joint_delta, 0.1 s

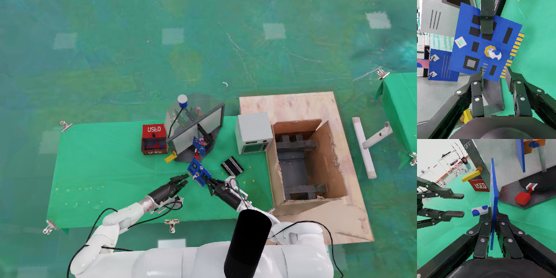R joints 43 -68 -96 48 -124 50 107, 394 78 119, 65 73 -22, 58 -65 -48, 4. L joints -28 35 44 -68 22 36 106, 387 172 128, 56 -64 -52, -56 16 -81, 35. Camera 53 59 1468, 38 0 -93, -2 -100 -1

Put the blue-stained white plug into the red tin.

R500500500500500500500496 L511512487515488521509501
